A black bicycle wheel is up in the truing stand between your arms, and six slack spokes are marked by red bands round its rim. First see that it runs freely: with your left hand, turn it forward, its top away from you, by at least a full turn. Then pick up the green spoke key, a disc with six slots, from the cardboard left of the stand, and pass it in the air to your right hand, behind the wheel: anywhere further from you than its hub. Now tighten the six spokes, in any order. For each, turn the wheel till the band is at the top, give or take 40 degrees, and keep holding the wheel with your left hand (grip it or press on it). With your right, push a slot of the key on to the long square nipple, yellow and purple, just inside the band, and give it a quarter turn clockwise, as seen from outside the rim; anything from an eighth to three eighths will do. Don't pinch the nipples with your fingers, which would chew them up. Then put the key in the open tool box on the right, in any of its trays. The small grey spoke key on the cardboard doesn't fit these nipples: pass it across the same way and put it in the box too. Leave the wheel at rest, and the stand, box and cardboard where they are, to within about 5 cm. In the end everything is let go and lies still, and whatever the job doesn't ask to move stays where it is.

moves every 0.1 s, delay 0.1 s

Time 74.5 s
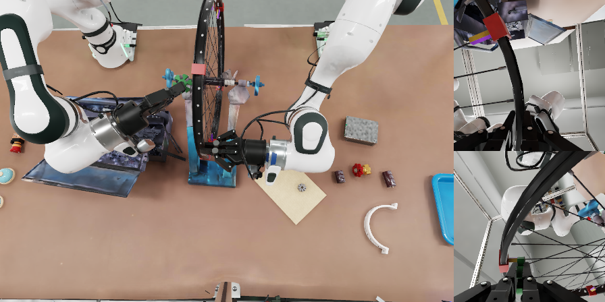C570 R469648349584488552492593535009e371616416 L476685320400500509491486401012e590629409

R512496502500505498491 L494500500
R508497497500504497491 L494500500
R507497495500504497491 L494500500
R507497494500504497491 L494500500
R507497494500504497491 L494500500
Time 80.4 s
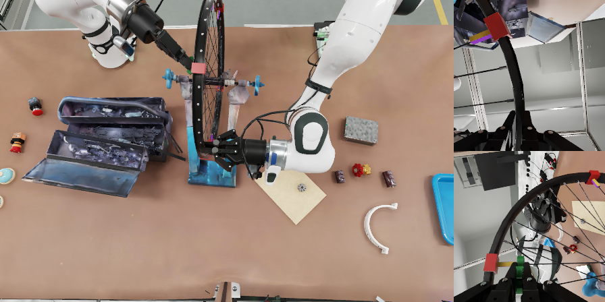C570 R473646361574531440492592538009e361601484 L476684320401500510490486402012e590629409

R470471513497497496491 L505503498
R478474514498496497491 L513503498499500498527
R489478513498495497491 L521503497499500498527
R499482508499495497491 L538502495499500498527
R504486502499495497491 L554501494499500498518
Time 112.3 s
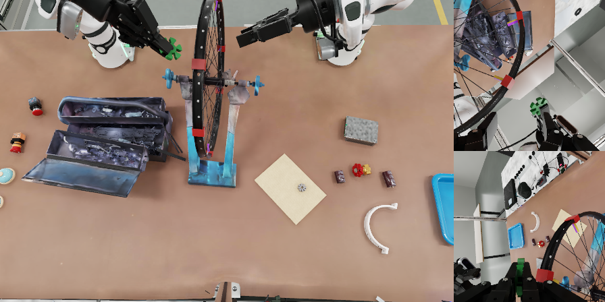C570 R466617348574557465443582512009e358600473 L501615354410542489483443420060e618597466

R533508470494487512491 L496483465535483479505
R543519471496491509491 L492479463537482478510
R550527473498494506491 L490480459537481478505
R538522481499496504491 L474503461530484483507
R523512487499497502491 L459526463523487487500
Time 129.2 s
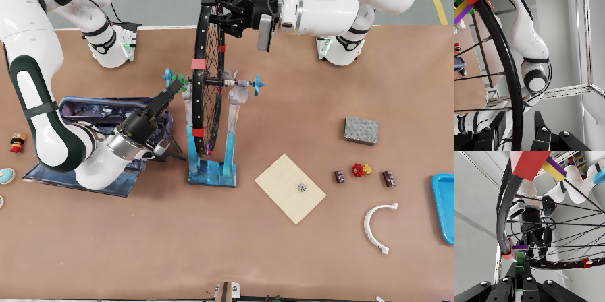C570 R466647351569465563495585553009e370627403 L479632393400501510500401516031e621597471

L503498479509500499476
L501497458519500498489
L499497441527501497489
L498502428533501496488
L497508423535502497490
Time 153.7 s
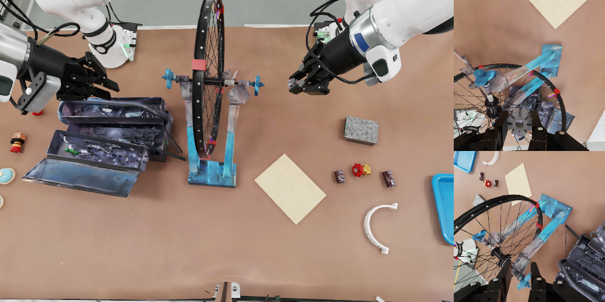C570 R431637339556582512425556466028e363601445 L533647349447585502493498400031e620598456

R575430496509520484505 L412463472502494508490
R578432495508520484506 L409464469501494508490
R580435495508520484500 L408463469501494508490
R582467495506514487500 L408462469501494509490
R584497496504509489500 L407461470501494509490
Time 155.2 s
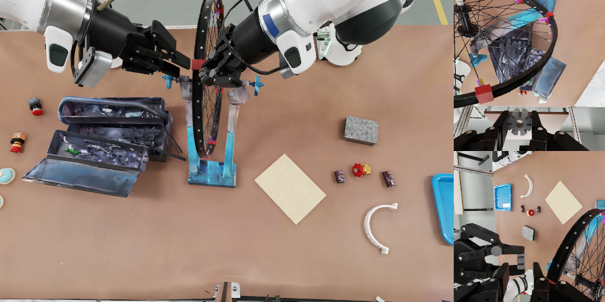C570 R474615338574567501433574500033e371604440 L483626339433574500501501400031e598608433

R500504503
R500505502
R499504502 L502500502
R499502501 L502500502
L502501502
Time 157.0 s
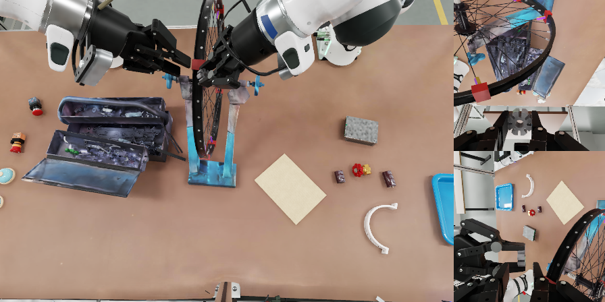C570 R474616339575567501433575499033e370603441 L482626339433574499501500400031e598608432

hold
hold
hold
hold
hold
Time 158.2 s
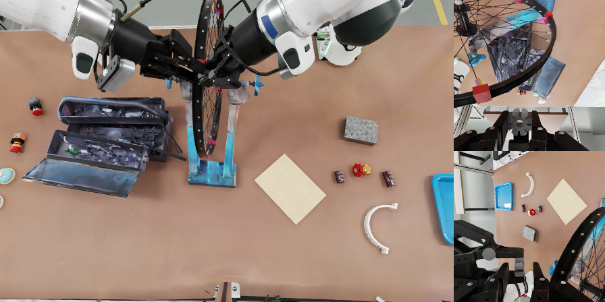C570 R481623339575566501434575499033e372603441 L483626339433574499501500400031e598608433

hold
hold
hold
R501500500500500500466
R501500500500500500466
R500500500500500500467
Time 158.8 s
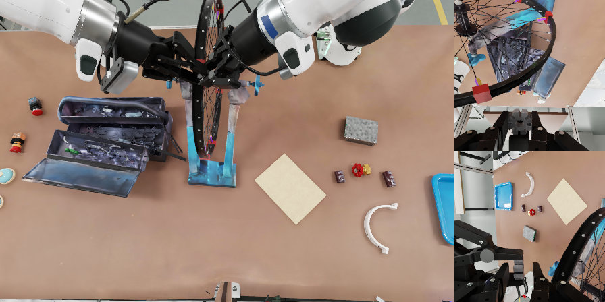C570 R482623339575566501434575499026e372604440 L483626339433574499502500400031e598608433

R500500500500500500481
R498502499500500501488
R498502499500500501488
R498502499500500501488
R498502499
R498502499
R498501499
R498502499
R498502499 L500499500500500500523
R498501499 L500499500500500500523
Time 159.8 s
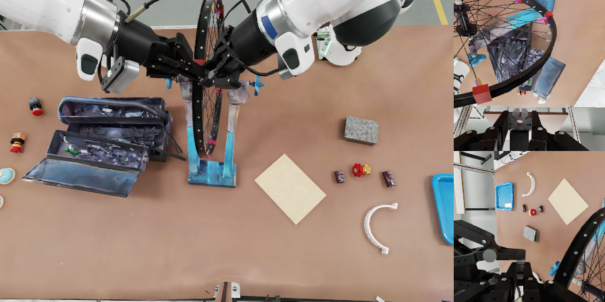C570 R482623339575566501434575499012e372604440 L483626339433574499501501400031e598608433

R498501499 L500499500500500500523
R499501500 L500499500500500500518
L500500501500500500506
R501499503
R501498503
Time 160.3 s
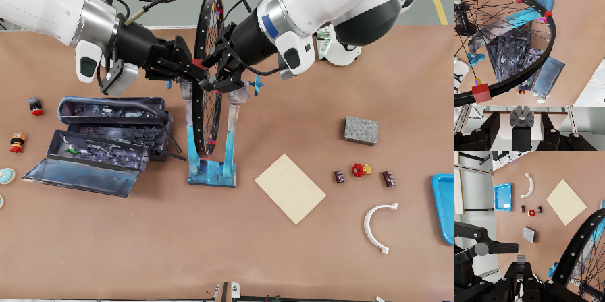C570 R481624338575567501433575499012e372604440 L483626339433574499502500400054e598608433

R500498502
R500498501
R500498501
R500498501
R500498501
R478485500500499501490 L522500501
R455474500499497501490 L545499502
R434488499496492504490 L566499506
R422507498493487507490 L579499513
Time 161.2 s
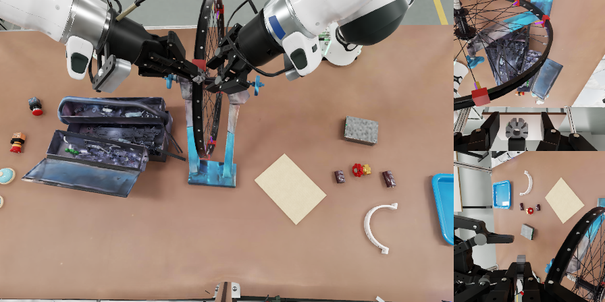C570 R476621339573568503432573497012e371603440 L488626337433575498502499400054e600606435

R421530498491483509490 L582501521
R426544499491481509490 L581502525503502501500
R429551501491480509490 L578504527503502502500
R430553503491479509490 L576504526503502502500
R429551505491479509490 L551504521502501503500
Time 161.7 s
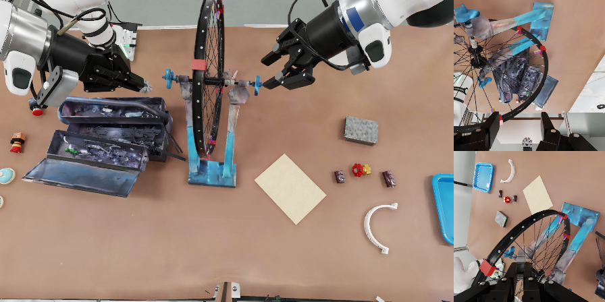C570 R446631336563577510427563474012e366603441 L518625340435576497502499400054e613600447

R428549506491479509490 L527503516502501503500
R428548506491479509490 L507502512502501503500
R428547507491479509490 L497501508502502502500
R429547508491479509490 L495500504501502502500
R429547508491479508490 L495499504501502502500
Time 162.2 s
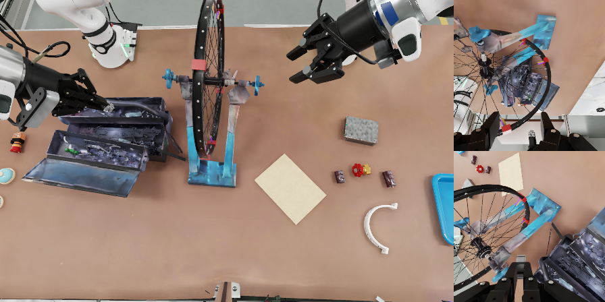C570 R417650335547587516429547448012e363603440 L529626344434575498503499400054e619598455

R430548508491479508490 L496499503
R430549508490478508490 L498499502
R432552507489478509490
R434554506488478509490
R439559506488477509490
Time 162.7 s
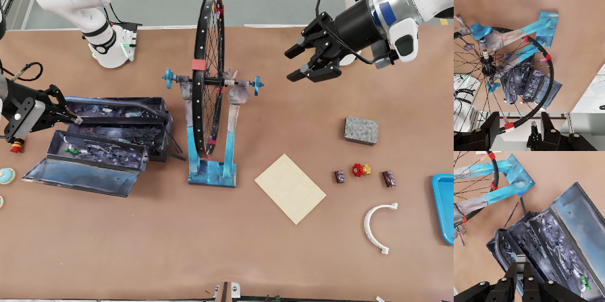C570 R388668334529594517441531425012e360602442 L528626345433574499501500400054e619598455

R443563506488475510490
R454571507488474510490
R463577507487473511490
R475581508487474511490
R484583510488475510490
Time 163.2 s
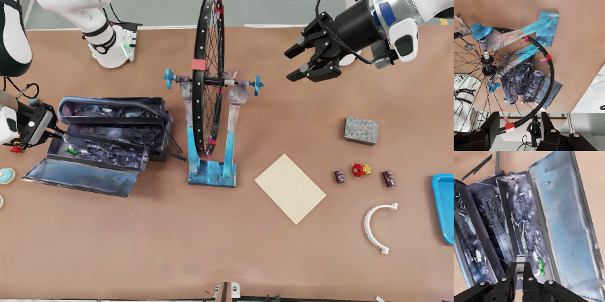C570 R367692332509599509464512407012e359601444 L528626345433574499501500400054e619598455

R494576512491481507490
R500569512494486504490
R502562509496492502490
R502560505497495501490
R502543502498497500490
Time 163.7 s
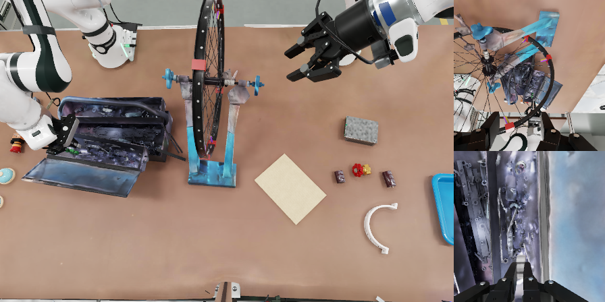C570 R364719335500600501482501402012e359602443 L528626345433574499501500400054e619598455

R502528502
R503513501
R503505501
R503502501
R503502501
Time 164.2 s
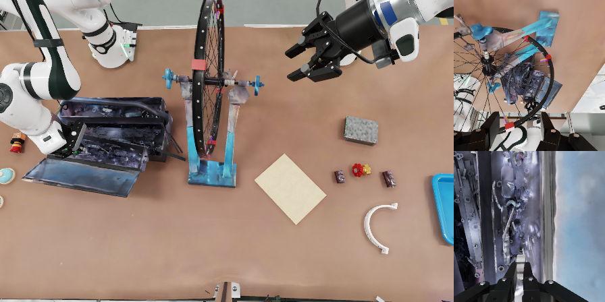C570 R364727335499600501483501401012e360603439 L528626345433574499501500400054e619598455

R503503502
R502503504
R501502504
R500500503
R500498502
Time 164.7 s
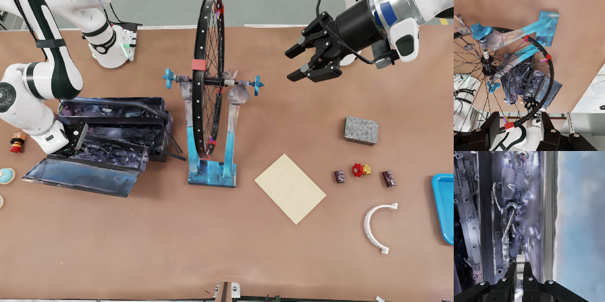C570 R364728335499600500485500401012e360603439 L528626345433574499501500400054e619598454

R500497501
R501497501
R501498501
R502499501
R502500501
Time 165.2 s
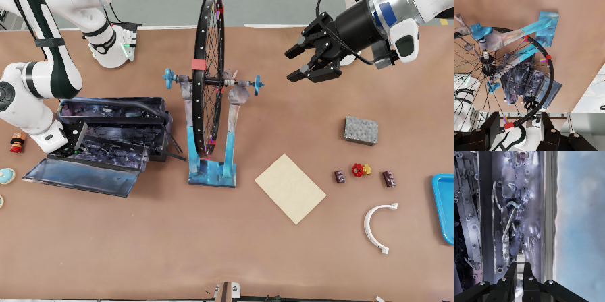C570 R364728335500600500484500401012e360603440 L528626345433574499501500400054e619598454

hold
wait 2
R501510500
R501520501
R501528500
R500533498
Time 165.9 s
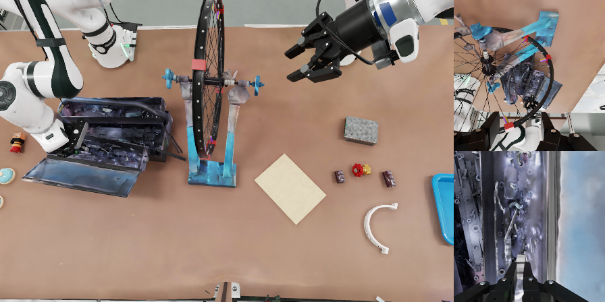C570 R364729336500600500484500401012e360603440 L528626345433574499501500400054e619598454

R500532496
R500529494
R500523493
R501518493
R501512493
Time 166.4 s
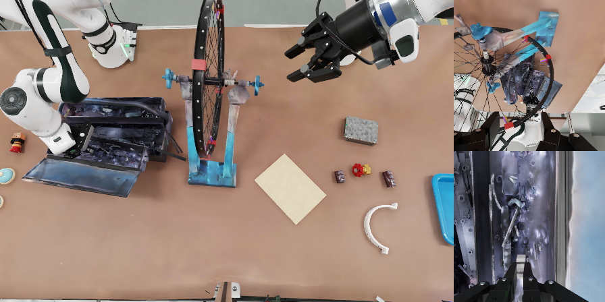C570 R364738337500600500484500401012e361604436 L528626345433574499501500400054e619598454

R501509494
R501507494500500500514
R501507494500500500513
R501507494500500500513
R501507494501500500507
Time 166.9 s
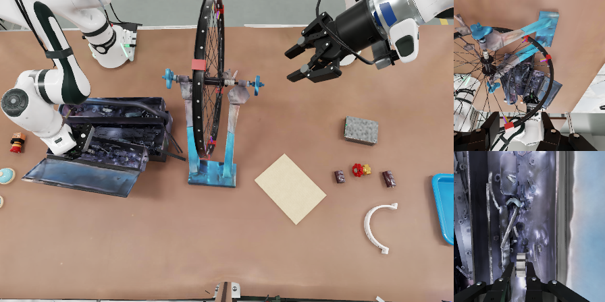C570 R364739337500600500484500401021e361604435 L528626345433574499501500400054e619598454

R501507495
R501505495
R501503494
R501500494
R501499496
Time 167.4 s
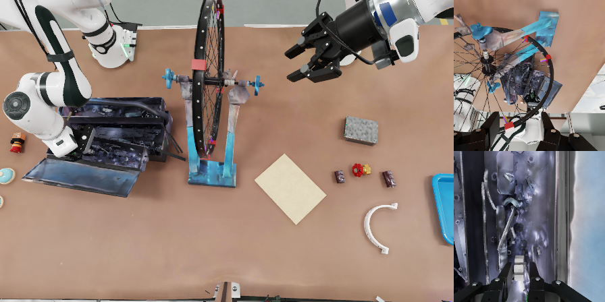C570 R364741336500600500484500401025e361605433 L528626345433574499501500400054e619598454

hold
R500499501
R499475503
R499452503
R499430504
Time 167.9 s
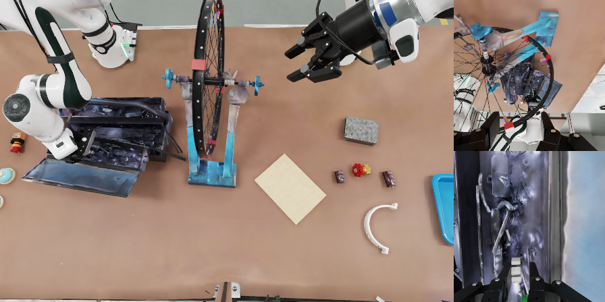C570 R365739334500600501484501401025e361605433 L528626345433574499501500400054e619598454

R498416506
R497411508
R496412510
R494440510
R493466509
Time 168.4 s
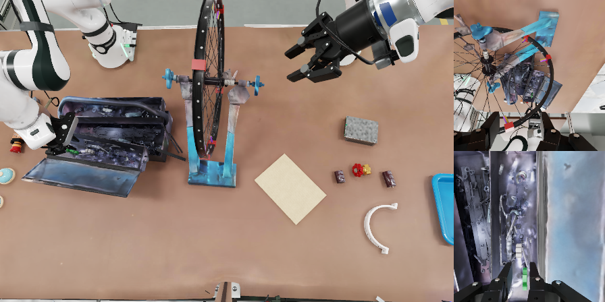C570 R366711333503600500485501401025e359601445 L528626345433574499501500400054e619598454

R492489508500500503500
R492500507501501504500
R492502507501501504500
R491502507501501504500
R491502506501501504500
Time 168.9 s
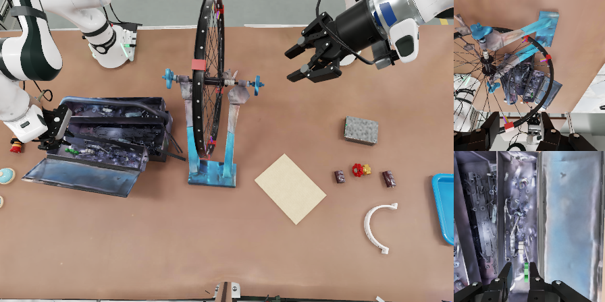C570 R367705334503600500485500401025e359600449 L528626345433574499501500400054e619598454

R493501505500501503500
R495500504
R497499503
R498498502
R500497501
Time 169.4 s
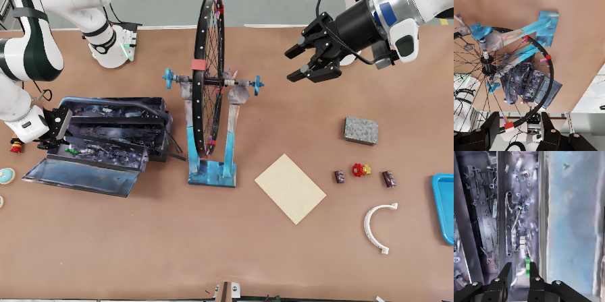C570 R365706335500600501484501401025e359600449 L528626345433574499501500400054e619598454

R500497501
R501497501
hold
hold
hold
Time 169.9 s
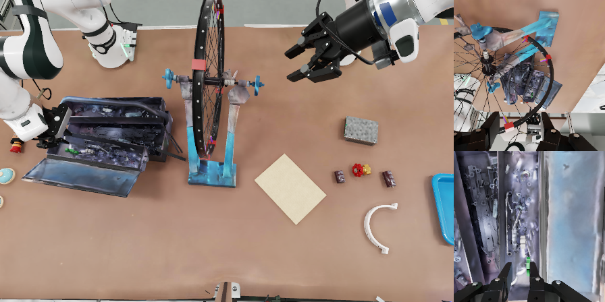C570 R365705335500600500484500401025e358600450 L528626345433574499501500400054e619598454

hold
R500502498
R500501498
R500501498
R500501498
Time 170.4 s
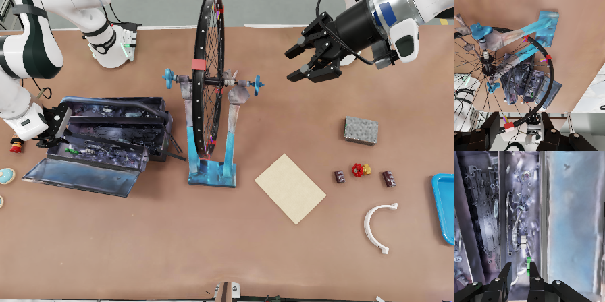C570 R365705336500600500484500401025e358600450 L528626345433574499501500400054e619598454

R500501498
hold
hold
hold
hold
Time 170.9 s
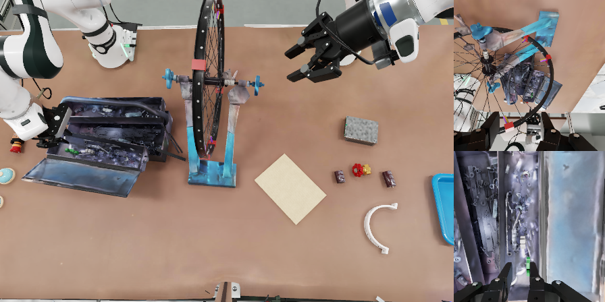C570 R365705335500600500484500401025e358600450 L528626345433574499501500400054e619598454

hold
hold
hold
hold
hold
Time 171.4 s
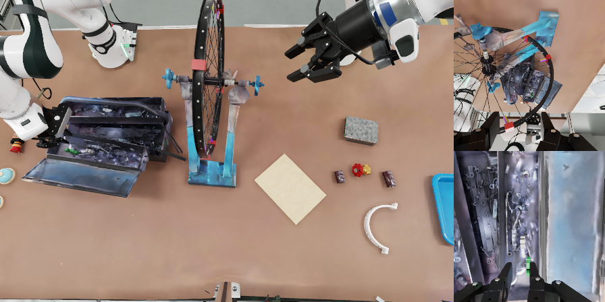C570 R365705335500600500484500401025e358600450 L528626345433574499501500400054e619598454

done
